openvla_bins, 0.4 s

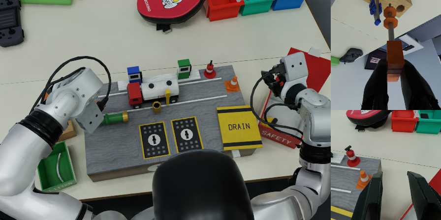R 266 -98 799, -31 -56 77, 94 -30 16, 28. L -245 -18 689, -58 15 80, -52 68 -51, 13. Camera 849, 0 -47 -88

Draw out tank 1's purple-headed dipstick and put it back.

128 128 128 128 128 128 92 170 129 123 121 126 151 0
